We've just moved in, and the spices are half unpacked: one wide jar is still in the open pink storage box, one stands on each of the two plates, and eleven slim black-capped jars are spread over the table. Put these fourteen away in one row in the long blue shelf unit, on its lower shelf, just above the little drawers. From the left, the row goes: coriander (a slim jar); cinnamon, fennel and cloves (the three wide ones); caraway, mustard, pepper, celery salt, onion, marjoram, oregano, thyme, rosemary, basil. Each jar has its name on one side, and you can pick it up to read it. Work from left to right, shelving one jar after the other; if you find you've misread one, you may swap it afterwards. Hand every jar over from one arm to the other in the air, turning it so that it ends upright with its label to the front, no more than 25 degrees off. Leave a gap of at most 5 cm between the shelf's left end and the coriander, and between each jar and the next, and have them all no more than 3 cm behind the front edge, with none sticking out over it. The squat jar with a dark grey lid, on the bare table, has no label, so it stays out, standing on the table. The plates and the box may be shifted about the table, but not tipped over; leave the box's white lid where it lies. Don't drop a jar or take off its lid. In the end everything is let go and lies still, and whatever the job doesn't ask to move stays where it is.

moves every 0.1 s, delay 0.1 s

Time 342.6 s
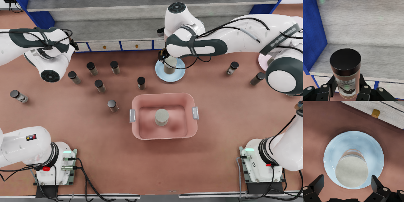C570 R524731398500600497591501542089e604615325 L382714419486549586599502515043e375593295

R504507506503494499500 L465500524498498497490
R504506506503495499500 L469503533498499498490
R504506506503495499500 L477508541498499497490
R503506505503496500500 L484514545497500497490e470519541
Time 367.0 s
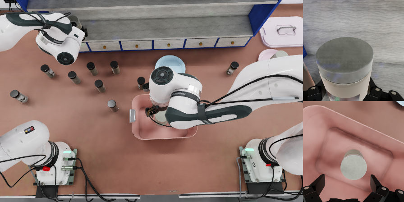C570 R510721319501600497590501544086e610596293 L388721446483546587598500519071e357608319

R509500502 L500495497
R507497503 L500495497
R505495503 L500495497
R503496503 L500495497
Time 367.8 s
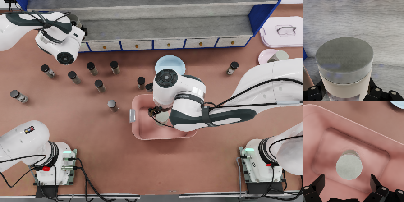C570 R513721319500600500590500544086e612595291 L388719446483545588598501518071e357608319

R498502500 L499502496
R498502500 L499502497
R498502500 L499501498
R498502499
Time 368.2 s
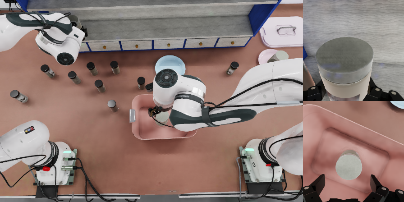C570 R513721319500600500590499544086e612595291 L388720445484546587598501518071e358607318

R498502499
R498502499
R498502499
R498502500
R498502500
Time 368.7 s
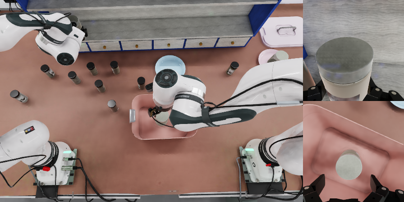C570 R513721319500600500590499544086e612595291 L388719445484546587598500518071e358607318

R498501500
R498500500
R498499501
R497499501
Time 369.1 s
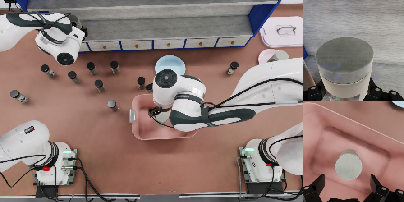C570 R513722319501600500590499544086e612595291 L388719445483546587598500519071e358607318

R497499501
R498499501
hold
hold
hold
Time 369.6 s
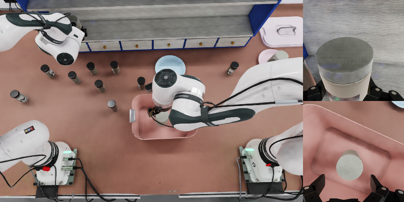C570 R512721319500600500590500544086e611595291 L388720445483546587598500519071e358607318

hold
R501510500 L501500500500500500515
R500519500 L501500500500500500515
R500529500 L501499500500500500515
R499535499 L500498500500500500511
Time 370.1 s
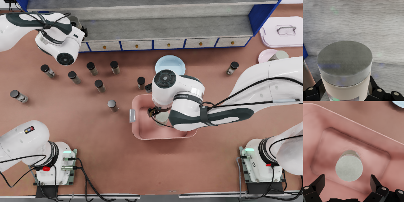C570 R512724320501600500590499544086e610596293 L388719445483545588598500518086e358607318

R500536499 L500499497
R501533498499500501500 L500500494
R502527498 L501500490
R502522498 L501499486
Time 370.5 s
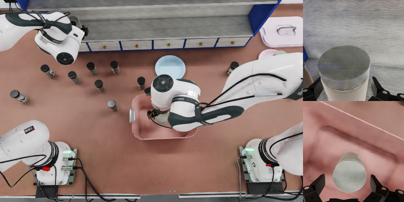C570 R511735320501600499590499544086e605599298 L389717445483544588598501518086e359606317

R503515499 L501498483
R503511498 L501497482
R503506498 L501497480
R503503498 L502498480
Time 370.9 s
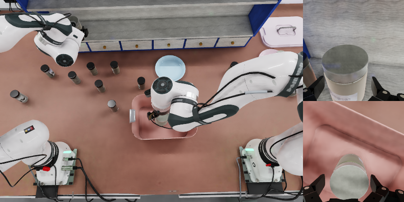C570 R511739320501600498590500544086e603601300 L389715441483544588598501518086e360603314

R503501499 L502498478
R503500499 L502498478
R504500499 L501499483
R504499499 L500500489
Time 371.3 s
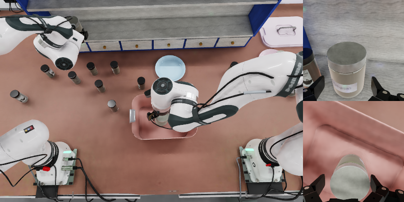C570 R511740320500600499590500544086e603601300 L390714436483544588598501518086e363601310

R504498499 L500501494
R503497500 L500503497
R503496501 L500503499
R502496501 L501502500
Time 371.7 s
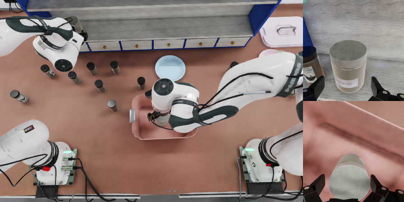C570 R512740319500600499590500544086e603601300 L390714434483545588598501519086e364600308

R502496501501500501460
R502497500501500501460 L502501501
R502498500500500500460 L502501501
R502500499500500500460
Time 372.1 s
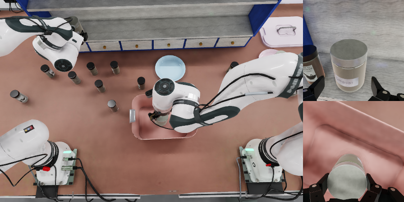C570 R512739319500600500590500544071e604601300 L390714434483546587598500519086e364600308

R500500500500500500460
R499499500500500500460
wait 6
R499491500
R499483500
R499468500
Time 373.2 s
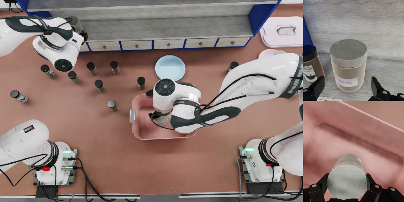C570 R512739320499600500590500544071e605600298 L390714434483546587598500519086e364600308

R500456499
R500458497
R499454496
R499453496496499500490
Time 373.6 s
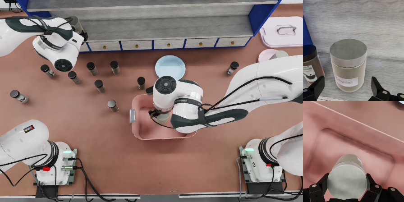C570 R512728320500600503590499543071e609597293 L390714434483546587598500519086e364600308

R499450497495499500490
R498463498495498500490
R498461500495500501490 L500499502
R499460502495503501490 L500499502
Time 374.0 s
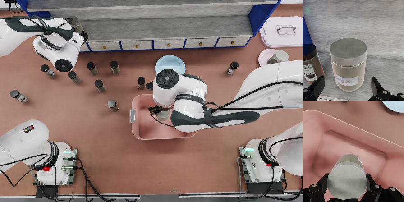C570 R513716320500600504591498542071e615594288 L390715434483546587598500519086e364600309

R500455504495505501490 L500499502
R502451510495510501490
R504451515495516501490
R503462513495515501490
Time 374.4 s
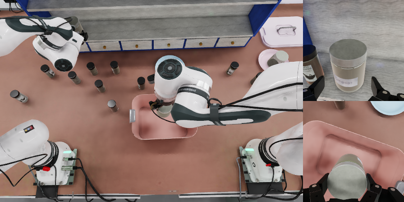C570 R514703324500600503594499533071e619592284 L390714434483546587598500519086e364600309

R504471516495519501490 L501499493
R505479518495522501490 L502498485
R506485521495525501490 L506495472
R507488523495527501490 L508494459
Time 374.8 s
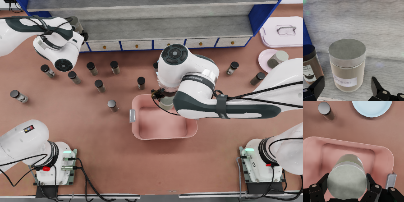C570 R517696330500600504599499512071e621591282 L392715434484546587598499518086e365599308

R506492523495526502490 L514490452501501501500
R506495521495525502490 L519486449501501502500
R503496515495520502490 L515485455502501503500
R502498514495518502490 L521486462502502503500
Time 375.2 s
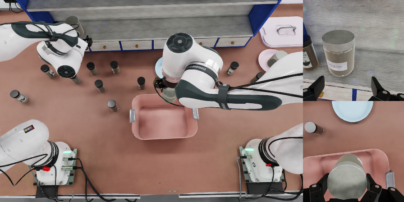C570 R521695338501600504599500487071e622591283 L400715424487547587599498515086e369597303

R501499513495518502490 L526489468502503503500
R501499514495518502490 L530492472501503502500
R501500516495519502490 L534493474501504502500
R501502517495519502490 L535494476502504502500
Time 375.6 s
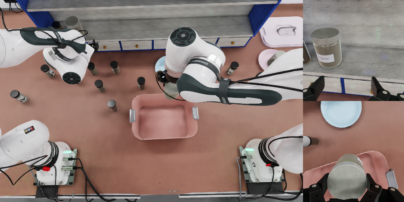C570 R523695343501600505595500469071e622591284 L412714417491547588599498511086e375594299

R501502517495519502490 L533494477502504503500
R500503517495519503490 L534494477502504503500
R499504518495519503490 L534494477502504504500
R498505518495518503490 L533495478502505504500
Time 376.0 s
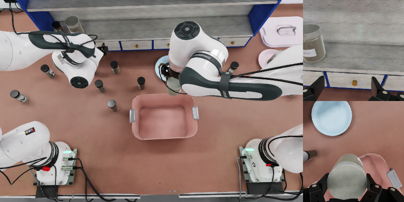C570 R527695348501600505587501451071e623591285 L425713413497547588600496506086e378594298

R497506519495519503490 L534496479502505505500
R497507519495519503490 L535497479502505504500e505500498
R496508520495519503490 L534498480501505504500
R495509521495519503490 L536501481501505504500
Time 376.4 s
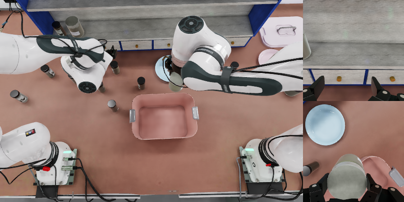C570 R529695352502600504578501437071e623591285 L437711408501545589600497500086e380594298

R495509522495519503490 L534504483500504504500
R494508522496518503490 L534506485499504503500
R494507523496518503490 L538506485499505503500
R494507524496519503490 L542505485499505502500
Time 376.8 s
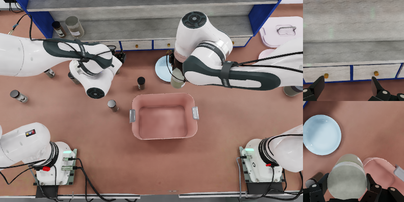C570 R532697358501600504562502422071e623591287 L451711402506545589600498494086e380595301

R495507524496518503490 L543503487499505502500
R495508525496518503490 L544503486499505502500
R495508525496518502490 L545503487499506502500
R495508525496518502490 L543503487499505502500
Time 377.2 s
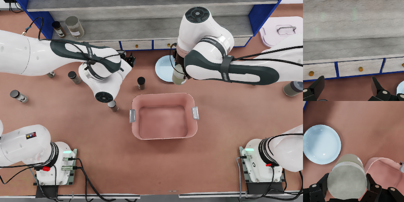C570 R534698363501600503546503411071e622592289 L465711398511545589599498488086e381598306

R495508526497519502490 L543503487499505502500
R496508527497519502490 L544503487499505502500
R497508527497518502490 L543503488500505503500
R498508527497518502490 L543503488500505503500
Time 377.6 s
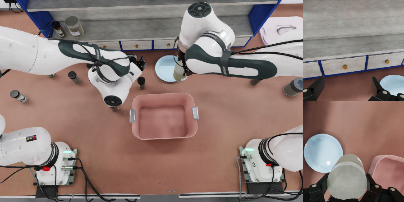C570 R536698368501600503528502404071e622592292 L479711393516545588598498483086e383601312

R498508528497518502490 L544504488499505503500
R498509528498518502490 L543505489499505503500
R497509528498518502490 L543504489499505502500
R498509528498518501490 L544504490500505502500
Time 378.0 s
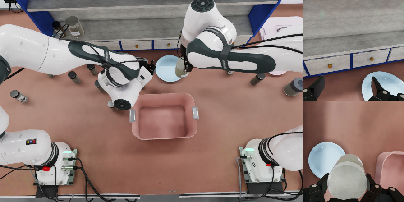C570 R538699373500600503509503400071e621593294 L492711389521545587597498477086e387606318

R498509528498518501490 L543504490500505502500
R499509530498518501490 L544504490500506503500e523517513
R500509531498518501490 L546503489500506503500e524517512
R500509531498518501490 L545502490501506503500
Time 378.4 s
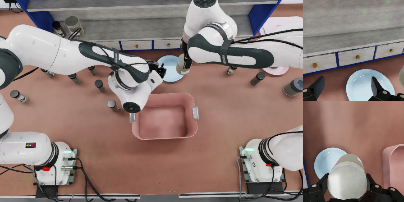C570 R540700379500600502489502401071e621594297 L506712385526546585596498471086e393610322

R500510531498518501490 L546501490501505502500
R500510531498518500490 L546501489501505502500
R500510530498517500490 L543502491501505502500
R500510530499517500490 L540502492501505502500
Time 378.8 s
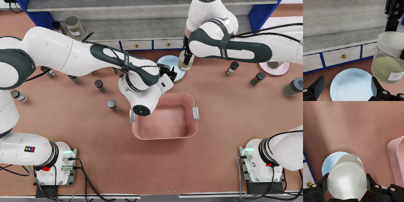C570 R542701384500600502470502405071e620595299 L519711380531546584594498466086e399615325

R501510529499516500490 L534502495501505502500
R501510527499514500490 L529501497501504502500
R500509525499512500490 L524500499502504502500
R498508521499508500490 L517499500502503502500
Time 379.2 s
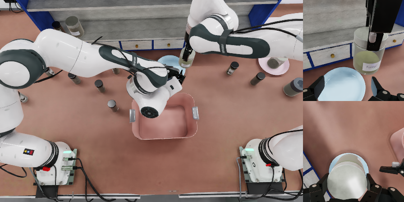C570 R544702389500600502455502411071e620595302 L528712378533547582593498463086e404619327

R496508517499504500490 L515498501503503502500
R495508515 L513498501503502501500
R495507513 L513497501503502501500
R495507513 L513497500503502501500
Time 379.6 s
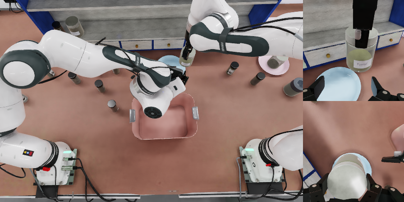C570 R544702390500600502452501412071e619596303 L531713377534547581593498462086e406621328

R495507513 L513497500503503501500
R496507511 L513497500503503501500
R497506508e491505507 L511497501503503501500
R497503503e493503503 L509497503503502501500
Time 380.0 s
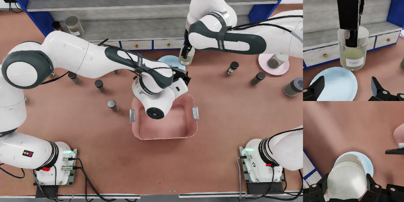C570 R543704393500600501451501413071e618597305 L534713376535547581592498461086e407622328

R498500499 L507497503503502501500
R497497495 L505496504503502501500
R499496494 L504496503504502502500
R501497495 L504496503504502502500
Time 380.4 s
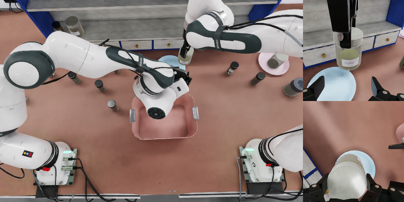C570 R542704394501600502452502412071e616598306 L535713376535547581592498461086e408623328

R502497496 L504496503504502501500
R502498496 L503496503503502501500
R501497496 L502497502
R501497496 L501498502
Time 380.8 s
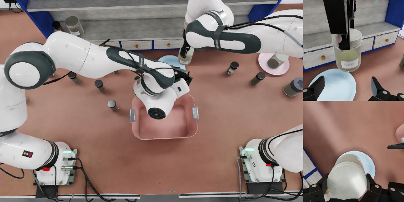C570 R543704394501600501452501412071e616598306 L536712376536546581592500460086e408623328

R501497496
R501499496
R501500497
R501502497
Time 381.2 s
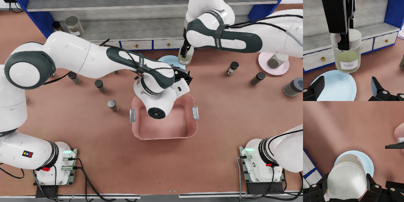C570 R542703394500600501452501412071e617598306 L536712377536545582591501459086e408623328

R502502498
R502502498
hold
hold
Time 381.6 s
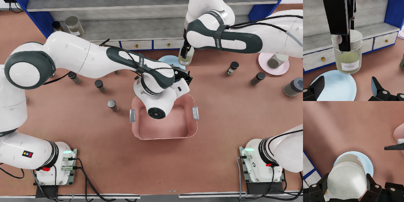C570 R543704393501600500452500412071e617598305 L536712377536545582591501459086e408623328

hold
R499500502
R499500502
R499501502
R499501502
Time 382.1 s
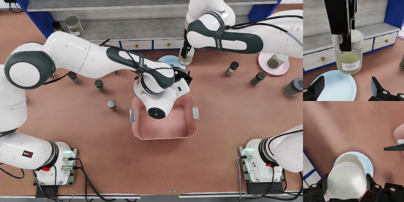C570 R543703393500600501452501412071e617597305 L536712377536545582591501459086e408623328

hold
hold
hold
L503501508501495499500
L506502517503491498500
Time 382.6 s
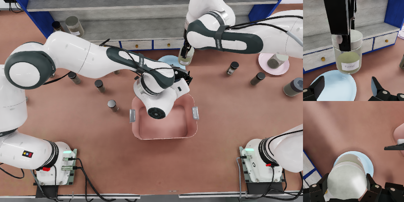C570 R543703393500600501452501412071e617597305 L536712377536545582592501460086e409624328

L510503526505486497500
L514506531505483497500
L515508531505482496500
L515509531504481496500
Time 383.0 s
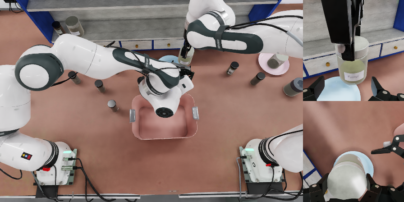C570 R543703393500600501452501412071e617597305 L538711386525539589596502472086e415629328

L513508528504483496500
L511507526503484497500
L509506521502486497500
L507504518502488497500
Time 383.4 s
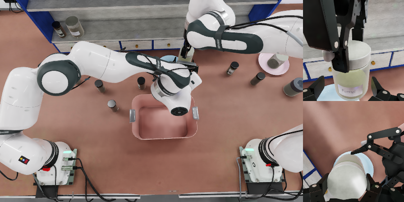C570 R543703393500600501452501412071e617597305 L541713394513534593599502486086e424638327

L504503513501491498500
L502502509501493499500
L501500505500495499500
Re496501498 L500499503500496500500
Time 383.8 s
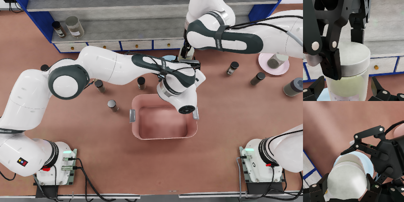C570 R543703393500600501452501412071e617597305 L542714397508533594600500492086e428643326

Re496501498 L499499501500497500500
L498499500
R497500498 L498500499
R497500498 L498500499
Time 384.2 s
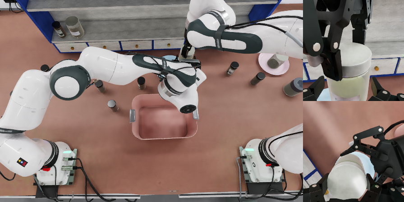C570 R543703393500600501452501412071e616597305 L543714397507532594600500493086e428644326

R498500499
hold
L498501499
L498501500
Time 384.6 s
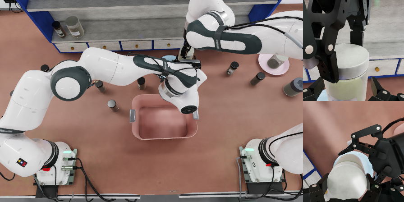C570 R543703393500600501452501412071e616597304 L543714397506532595600500494086e429644326

hold
hold
L499500500499500500460
L500500500500500500460
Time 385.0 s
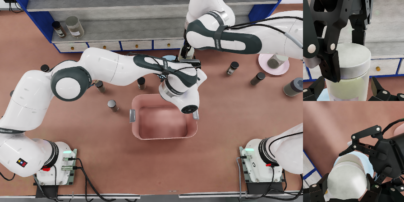C570 R543703393500600501452501412071e616597304 L542714397505533594600500495085e429644326

L500499500500500500460
L500499500500500500460
L500499500500500500460
L500499500500500500460
